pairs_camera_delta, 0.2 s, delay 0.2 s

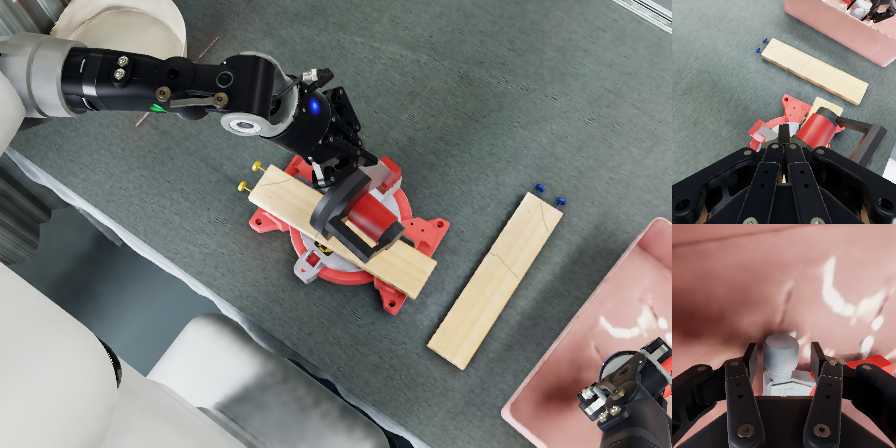R 402 217 1058, 27 16 95, 74 -67 -10, 49. L 37 -80 922, 62 29 73, -9 95 -29, 0. Camera 1102, 0 -29 -96

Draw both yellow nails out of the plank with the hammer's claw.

R: position x=+0 y=+0 z=+1 rotation rx=+0.1 ry=+0.6 rz=-0.2 grip=-49 | L: position x=+0 y=+0 z=+0 rotation rx=-0.1 ry=+0.0 rz=+0.1
